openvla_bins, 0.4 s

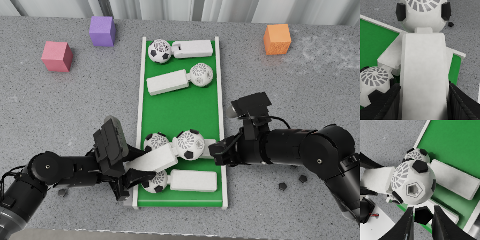R 76 55 686, -61 8 79, 76 -23 61, 18. L -73 96 734, 81 6 58, 33 77 -55, 44. Camera 850, -1 -42 -91

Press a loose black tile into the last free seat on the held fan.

126 128 129 127 128 128 33 128 128 128 128 128 127 0
